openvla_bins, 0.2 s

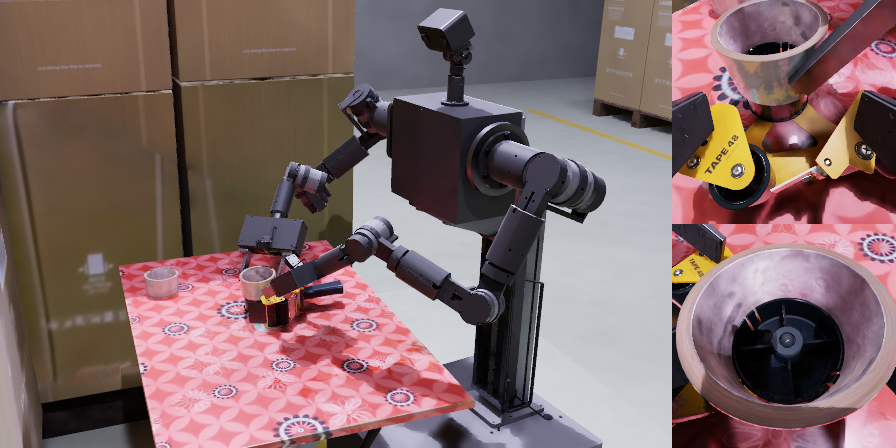R -184 134 1879, -22 89 -40, -93 -7 35, 86. L -126 147 1822, -58 32 75, 70 -28 66, 85. Base. Camera 847, 0 -94 -34

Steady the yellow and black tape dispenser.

128 129 129 123 127 131 135 128 128 128 128 128 128 255 128 128 128
